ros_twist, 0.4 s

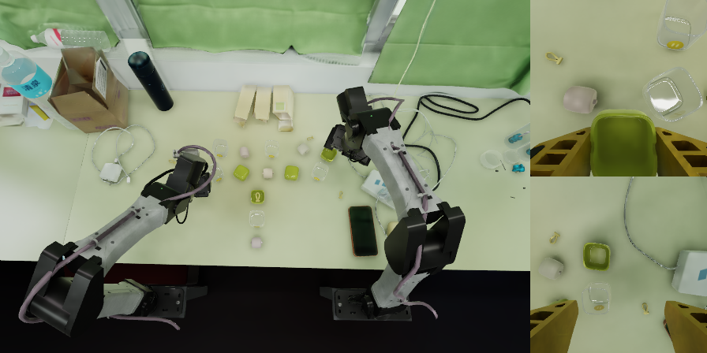R 410 -244 141, 21 -10 -97, -44 -90 0, 69. L 342 195 71, 51 4 -86, 6 -100 -1, 43. Camera 70 -26 903, 32 1 -95, 1 -100 -1

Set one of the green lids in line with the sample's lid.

right_twist: {linear: {x: 0.053, y: 0.042, z: -0.099}, angular: {x: 0.02, y: 0.10, z: -0.18}}
right_gripper: {position: 0.067}
left_twist: {linear: {x: -0.077, y: -0.010, z: -0.072}, angular: {x: 0.02, y: 0.04, z: -0.09}}
left_gripper: {position: 0.029}
